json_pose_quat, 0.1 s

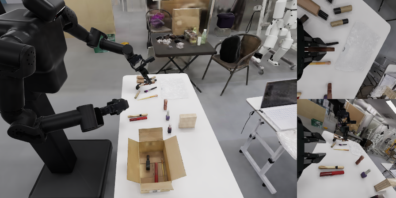R 343 13 143, 44 78 -43, 29 -58 -76, 31. L 506 344 80, 49 -12 -86, 31 -90 30, 14. Camera 492 -793 860, 0 77 -64, 100 -1 0
{"right": {"position": [0.343, 0.013, 0.143], "rotation": [0.456, -0.846, -0.023, -0.274], "gripper": 0.031}, "left": {"position": [0.506, 0.344, 0.080], "rotation": [0.112, 0.946, 0.194, 0.235], "gripper": 0.014}}

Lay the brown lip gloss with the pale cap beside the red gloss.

{"right": {"position": [0.348, 0.047, 0.150], "rotation": [0.488, -0.839, -0.019, -0.239], "gripper": 0.032}, "left": {"position": [0.490, 0.319, 0.089], "rotation": [0.185, 0.930, 0.204, 0.245], "gripper": 0.000}}
